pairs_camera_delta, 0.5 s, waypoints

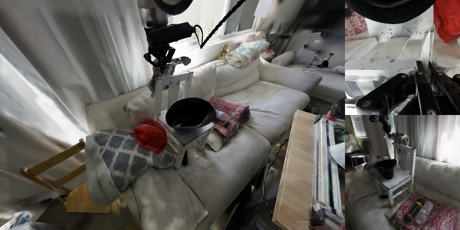R -45 -201 515, 7 57 82, -88 41 -22, 5. Camera 757, -6 -73 -68

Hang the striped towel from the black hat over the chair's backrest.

position x=+29 y=+48 z=+3 rotation rx=-2.0 ry=+1.6 rz=-0.3 grip=-5
